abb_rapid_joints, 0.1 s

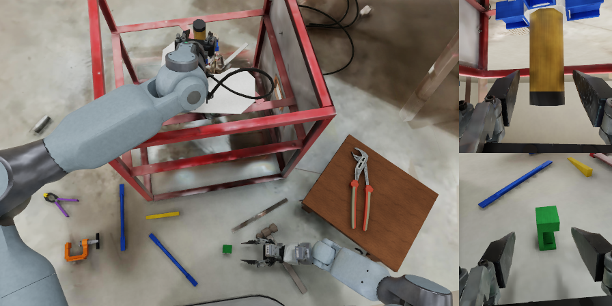R joints -63 35 -32 74 23 40 -29, 194 -139 85, 17 89 -42, 98 -20 -1, 57. L joints -38 -72 65 -81 55 -20 56, 733 -62 630, 84 -19 -51, 22 98 0, 51. Camera 170 -26 1297, 32 -9 -94, -14 -99 5
T_ROB_R: MoveAbsJ [-63.0,35.0,-32.5,73.6,22.5,40.4,-29.2], vmax, fine, tool0;
T_ROB_R: g_MoveTo 56.8;
T_ROB_L: MoveAbsJ [-38.1,-71.9,64.7,-81.4,55.4,-19.6,56.1], vmax, fine, tool0;
T_ROB_L: g_MoveTo 51.0;

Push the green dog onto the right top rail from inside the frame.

T_ROB_R: g_MoveTo 55.4;
T_ROB_L: MoveAbsJ [-39.6,-70.9,63.8,-83.5,54.4,-19.8,57.8], vmax, fine, tool0;
T_ROB_L: g_MoveTo 52.2;
